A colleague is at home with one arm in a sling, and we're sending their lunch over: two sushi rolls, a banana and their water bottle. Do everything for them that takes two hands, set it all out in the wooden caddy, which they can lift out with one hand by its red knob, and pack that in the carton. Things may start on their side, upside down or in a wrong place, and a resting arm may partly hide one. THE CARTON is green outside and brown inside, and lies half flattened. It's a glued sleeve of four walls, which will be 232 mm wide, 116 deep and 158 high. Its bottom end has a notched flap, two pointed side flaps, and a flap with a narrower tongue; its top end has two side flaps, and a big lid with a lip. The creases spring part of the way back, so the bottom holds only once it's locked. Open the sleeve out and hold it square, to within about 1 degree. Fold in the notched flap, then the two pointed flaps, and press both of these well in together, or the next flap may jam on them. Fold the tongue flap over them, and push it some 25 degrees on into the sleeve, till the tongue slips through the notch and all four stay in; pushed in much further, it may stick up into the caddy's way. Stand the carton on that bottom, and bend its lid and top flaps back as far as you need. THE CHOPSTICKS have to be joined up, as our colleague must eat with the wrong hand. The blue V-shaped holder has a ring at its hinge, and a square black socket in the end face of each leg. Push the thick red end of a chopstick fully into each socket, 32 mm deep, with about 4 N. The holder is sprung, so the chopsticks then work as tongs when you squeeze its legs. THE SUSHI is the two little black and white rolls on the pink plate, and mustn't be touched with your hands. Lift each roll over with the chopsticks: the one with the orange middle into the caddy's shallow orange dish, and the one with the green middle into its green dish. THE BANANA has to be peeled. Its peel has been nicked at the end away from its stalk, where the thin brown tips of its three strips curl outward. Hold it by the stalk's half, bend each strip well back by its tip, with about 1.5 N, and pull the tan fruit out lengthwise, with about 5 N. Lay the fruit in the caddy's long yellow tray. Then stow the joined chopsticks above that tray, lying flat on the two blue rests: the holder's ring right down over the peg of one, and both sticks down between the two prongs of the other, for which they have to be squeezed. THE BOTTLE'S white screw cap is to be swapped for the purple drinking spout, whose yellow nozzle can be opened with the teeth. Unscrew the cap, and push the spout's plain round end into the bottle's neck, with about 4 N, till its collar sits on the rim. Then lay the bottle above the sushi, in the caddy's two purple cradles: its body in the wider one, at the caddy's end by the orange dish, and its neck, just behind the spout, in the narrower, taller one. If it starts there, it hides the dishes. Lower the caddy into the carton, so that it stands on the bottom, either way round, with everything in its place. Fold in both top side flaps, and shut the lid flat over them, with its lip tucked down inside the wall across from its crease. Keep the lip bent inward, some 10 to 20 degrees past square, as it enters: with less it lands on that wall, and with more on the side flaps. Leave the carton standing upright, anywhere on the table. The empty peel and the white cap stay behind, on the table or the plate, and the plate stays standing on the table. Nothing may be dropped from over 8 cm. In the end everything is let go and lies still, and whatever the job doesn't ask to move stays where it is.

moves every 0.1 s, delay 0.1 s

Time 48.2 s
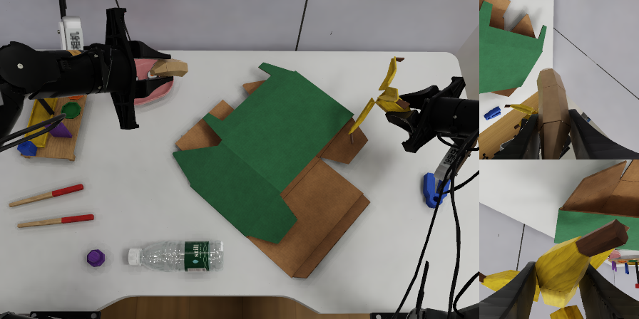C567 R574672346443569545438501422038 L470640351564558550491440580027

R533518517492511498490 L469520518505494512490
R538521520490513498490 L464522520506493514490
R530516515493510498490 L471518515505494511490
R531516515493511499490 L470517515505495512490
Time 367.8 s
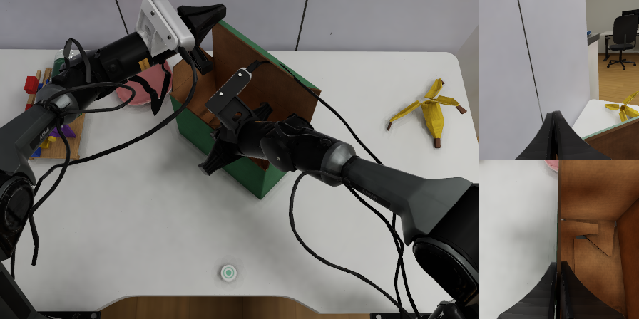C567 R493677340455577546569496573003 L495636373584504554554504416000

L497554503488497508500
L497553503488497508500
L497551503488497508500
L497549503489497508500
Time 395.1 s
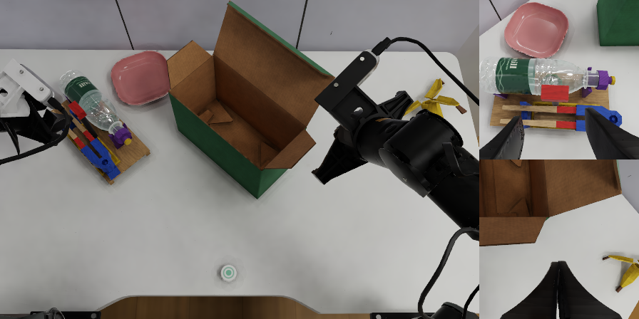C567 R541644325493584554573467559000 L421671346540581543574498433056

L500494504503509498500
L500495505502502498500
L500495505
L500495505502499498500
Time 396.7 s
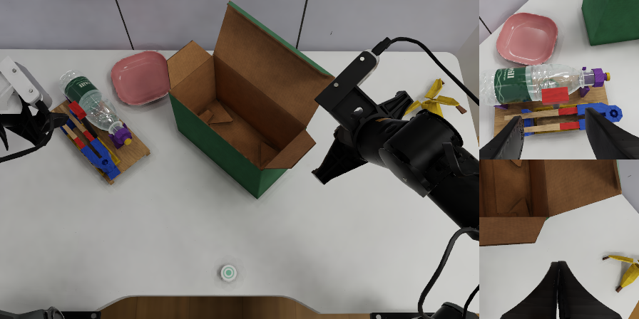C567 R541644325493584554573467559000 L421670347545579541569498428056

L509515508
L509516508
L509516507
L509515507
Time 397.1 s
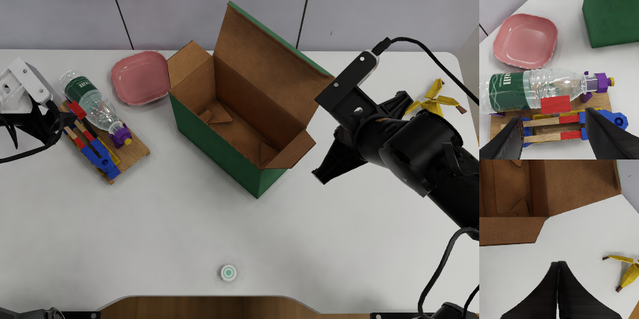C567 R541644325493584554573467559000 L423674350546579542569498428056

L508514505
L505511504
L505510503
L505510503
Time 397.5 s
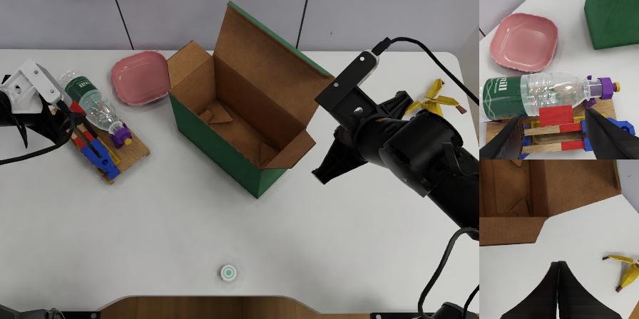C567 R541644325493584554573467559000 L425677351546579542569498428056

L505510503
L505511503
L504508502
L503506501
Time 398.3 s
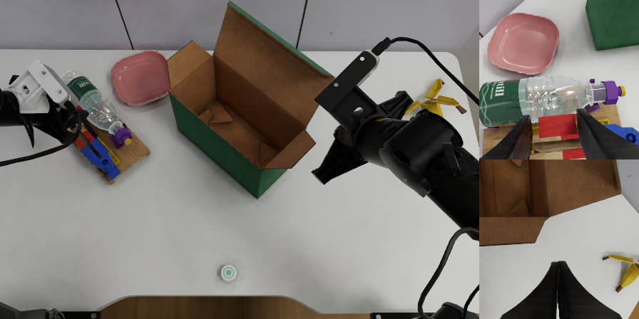C567 R541644325493584554573467559000 L427679352546579542569498428035

L501504499500500501471
L500504500500500501471
L500504500500500501471
L501504499
L501504499
L500504500
L500504500
L501504499
L501504499
L500504500
L500504499
L500504500
L501504500
L500504499
L500504499
L501504500
L501504500
L500504499
L500504499
L501504500
L501504499
L500504499
L500504500
L501504500
L501504499
L500504499
L500504500
L501504500
L501492499
L501480499
L501469499
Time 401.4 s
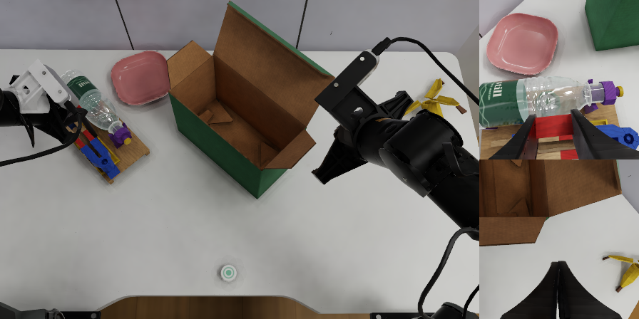C567 R541644325493584554573467559000 L427679352546579541569498427030

L502459499
L510450490
L517445482504499500490
L526450476504499500490
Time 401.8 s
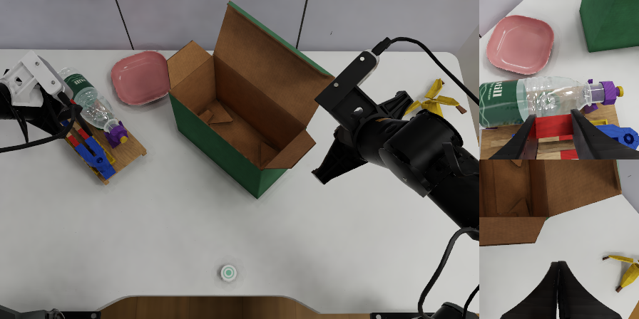C567 R541644325493584554573467559000 L428670349545580539569496428030

L531458474504499500490
L533466473
L523475481
L528469480503498500490
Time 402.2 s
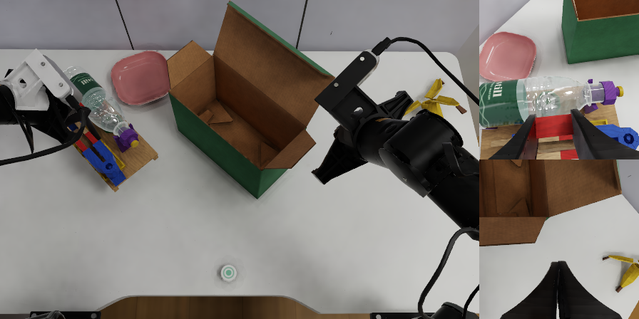C567 R541644325493584554573467559000 L437661341546580539569495428030

L536460477504498500490
L544450474504497500490
L547445475504497499490
L547441480504497499490
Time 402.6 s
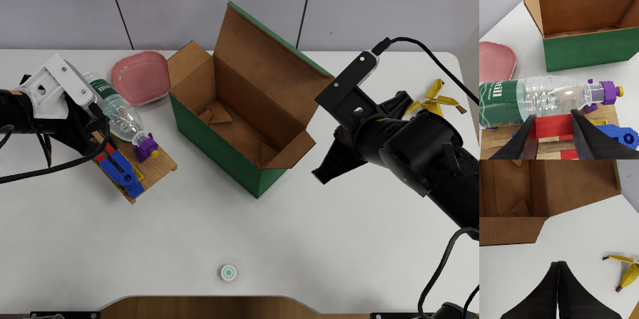C567 R541644325493584554573467559000 L451651332545581537569494428030

L545437485506496499490
L546436490507495499490
L547436494507495498490
L544444501507495497490
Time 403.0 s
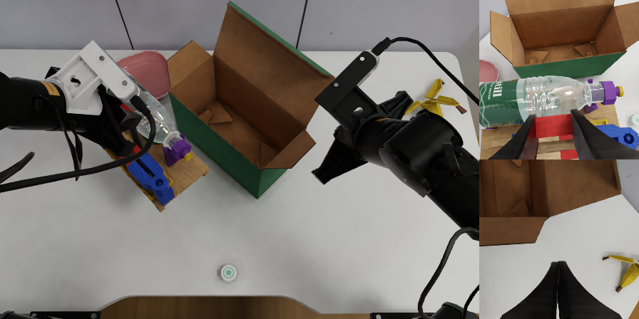C567 R541644325493584554573467559000 L467636327543582537570496428030

L541455507506496497490
L539463511506496497490
L526472510506497497490
L526477515507497497490
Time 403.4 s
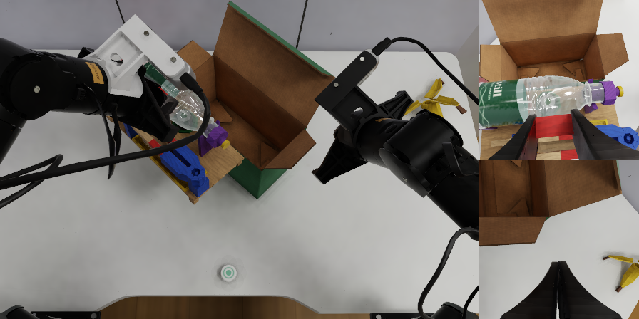C567 R541644325493584554573467559000 L480628328542583537571496430030

L531481520508497497490
L537482524508497496490
L527482518507498496490
L524483521508498495490
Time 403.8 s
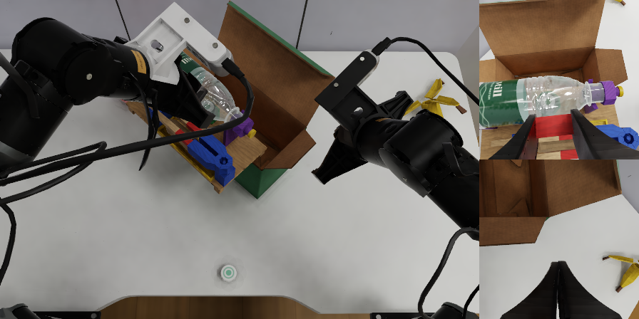C567 R541644325493584554573467559000 L488629333540584537572497431030

L522484524509498495490
L523485526509498495490
L522484525509498494490
L518481521510499494490
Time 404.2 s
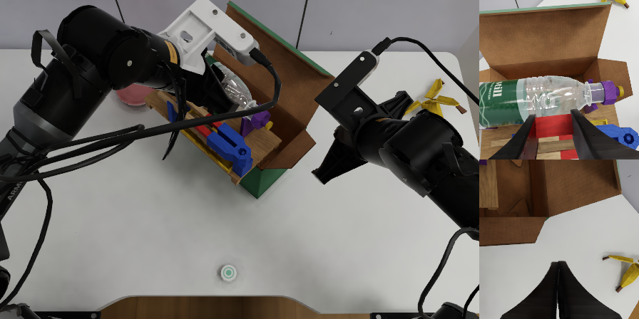C567 R541644325493584554573467559000 L495634339538585536573496432030

L515476519510499494490
L514473517510499494490
L512472515510499494490
L510473512509499494490
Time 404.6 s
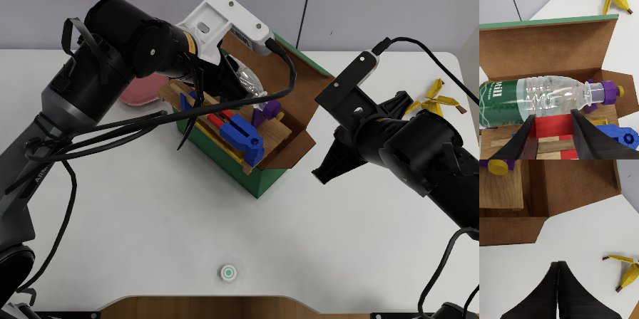C567 R541644325493584554573467559000 L499634344539584537573496432030

L509474511509499495490
L509475511509499495490
L509475510509499495490
L507474508508499495490
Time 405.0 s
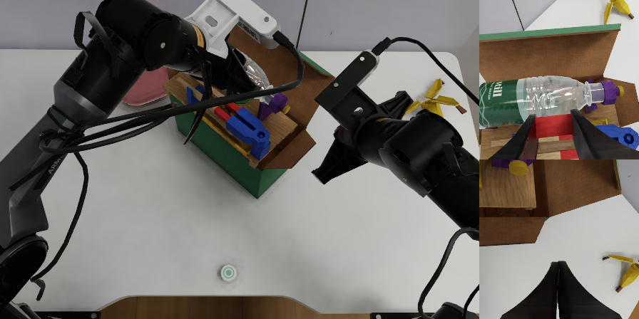C567 R541644325493584554573467559000 L501635346539584538573497432030

L505474506508499495490
L503473505508499495490
L502474503508499495490
L502474503508499495490
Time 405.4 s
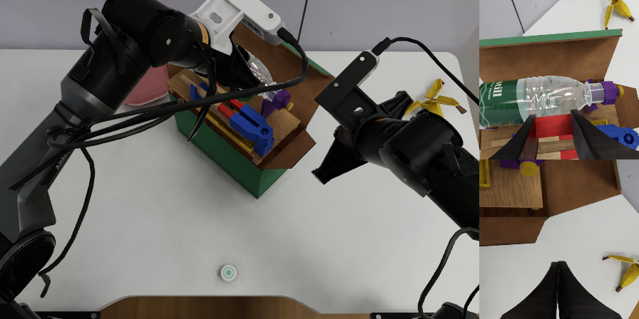C567 R541644325493584554573467559000 L502634347539584538573497432030

L502475502508499495490
L502474502508499495490
L502475503508499495490
L502475503508499495490
L502475502508499495490
L502475502508499495490
L502475503508500495490
L502475503508500495490
L502475502508500495490
L502475502508500495490
L502475503508499495490
L502475503508499495490
L502475503508500495490
L502475502508500495490
L502475503508500495490
L502475503508500495490
L502475503508500495490
L502474503508499495490
L502475503508499495490
L502476502508500496490
L502476502508500496490
L502476502508500496490
L501476503508500495490
L501476503508499495490
L501478503507499496490
L502482502506500497490
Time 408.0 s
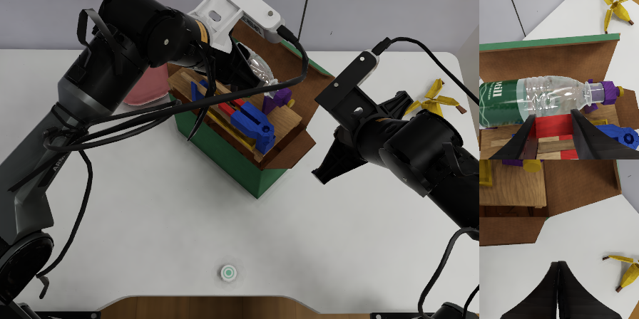C567 R541644325493584554573467559000 L502633347540583540573497432030

L502484502505500497490
L502484502505500497490
L501485502505499497490
L501486502504499497490
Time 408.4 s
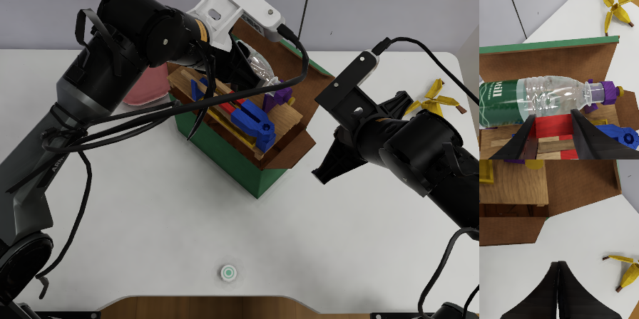C567 R541644325493584554573467559000 L502632347540582540573498432030

L501486502504499497490
L501491502505500497490
L502495501505500497490
L502497502505500497490
L502493502505500496490
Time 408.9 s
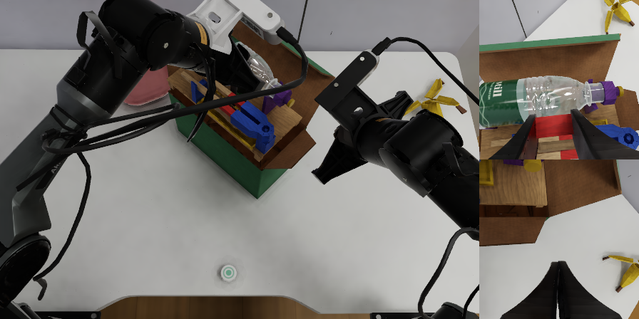C567 R541644325493584554573467559000 L502634347540582540573498432030

L502492502505500496490
L502491502506500496490
L502492502506500496490
L502494502505500496490
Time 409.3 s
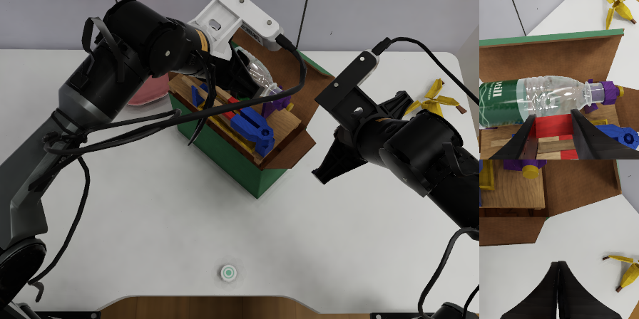C567 R541644325493584554573467559000 L502637347540582541573498432030

L502491502505500496490
L502488502505500496490
L502486502505500496490
L502485502505500496490
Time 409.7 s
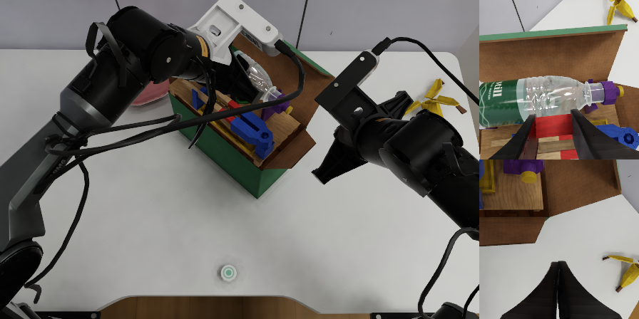C567 R541644325493584554573467559000 L502638347540582541574498432030

L502485502505500496490
L502485502505500496490
L502485502505500496490
L502485502505500497490
L503485502506500496490
L503485503507500494490
L503484503508500493490
L504483503509500493490
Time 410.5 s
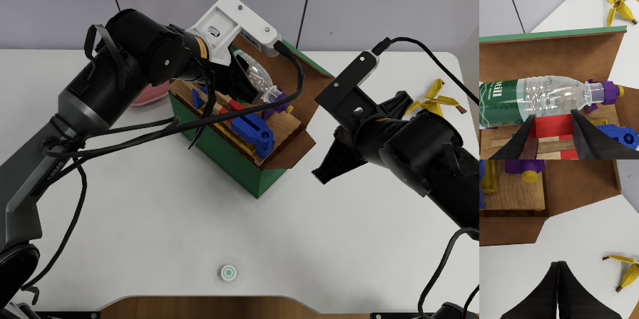C567 R541644325493584554573467559000 L502638347541581542574498432030

L503483503508500494490
L503483503506500495490
L503484502506501495490
L503484502505500496490
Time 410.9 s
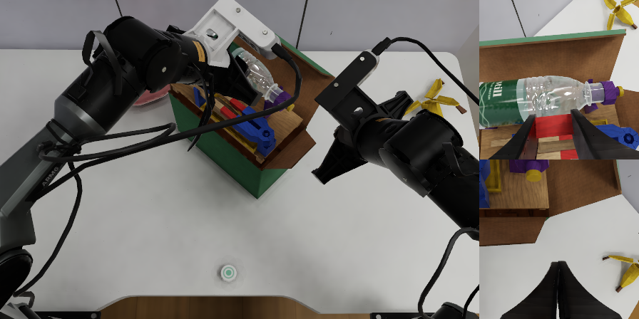C567 R541644325493584554573467559000 L502638347543579544573499432030

L503484502505500496490
L503484502505500495490
L503484502505500496490
L503484502505500496490
L503484502505500496490
L503484502505500496490
L503484502505500496490
L503484502505500496490
L503483502505500496490
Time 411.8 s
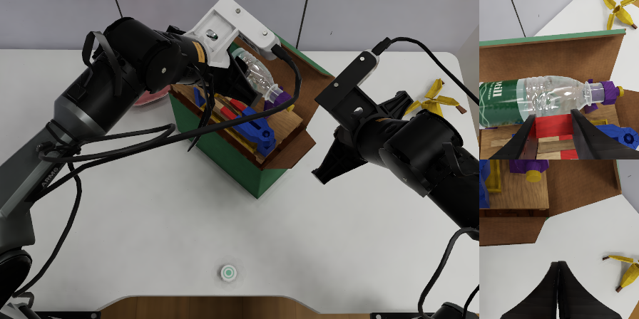C567 R541644325493584554573467559000 L502638347543579544573499432030

L502485502504500496490
L502489502503500497490
L502491502503500498490
L502492502502500498490
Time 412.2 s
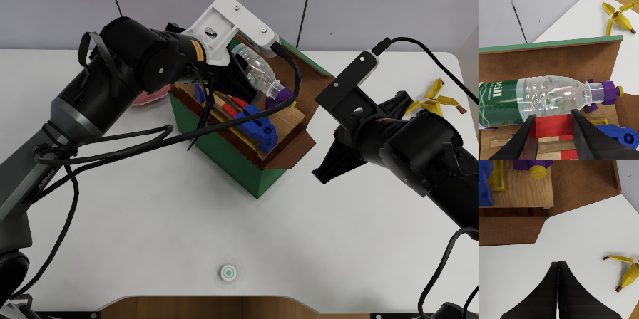C567 R541644325493584554573467559000 L502636347544577546573499432030

L502492501502500498490
L501496501
L501501501501500498490
L501506501
L501509501500500499490
L501512501
L501512502
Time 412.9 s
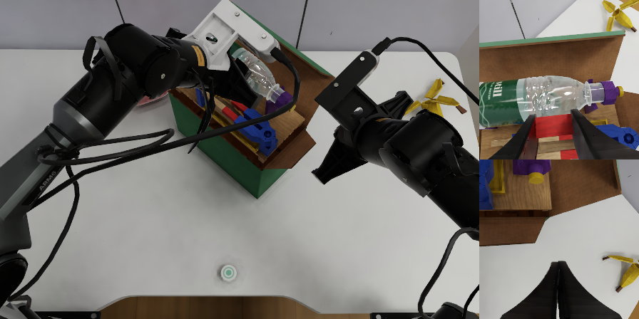C567 R541644325493584554573467559000 L502640347544578545573498432030

L501517503
L500520503
L500525503
L500529503
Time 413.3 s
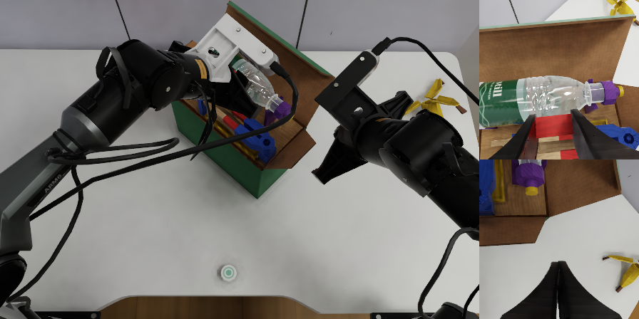C567 R541644325493584554573467559000 L503648347544578545573498431030

L500531504
L499532504
L499532505
L500534505
